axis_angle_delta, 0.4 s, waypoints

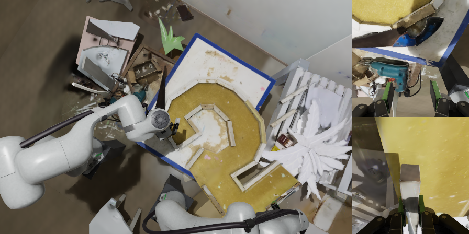R 321 -860 74, 37 -2 -93, 40 91 14, 22. L 367 40 314, -6 17 -98, -95 -32 0, 62. Camera 377 -93 1359, 7 4 -100, 53 -85 0

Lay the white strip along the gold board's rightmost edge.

right position: 0.2 -1.3 -2.4; rotation: -0.73 0.31 0.61 2.3; gripper: 0.0
left position: 0.0 0.0 0.0; rotation: 0.12 0.10 0.99 0.1; gripper: 6.2
